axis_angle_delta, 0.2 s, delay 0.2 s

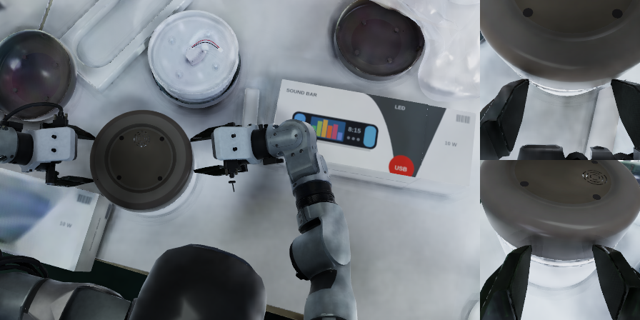R 270 113 123, -33 85 -41, 91 40 9, 46. L 206 287 127, 21 -64 -74, -95 -30 -2, 67. Camera 105 -11 978, 20 6 -98, 30 -96 0

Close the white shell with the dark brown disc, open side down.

right position: -0.7 1.0 0.2; rotation: 0.63 -0.26 0.73 2.4; gripper: 4.6
left position: 1.1 -0.2 0.7; rotation: 0.07 -0.98 -0.19 4.2; gripper: 6.6
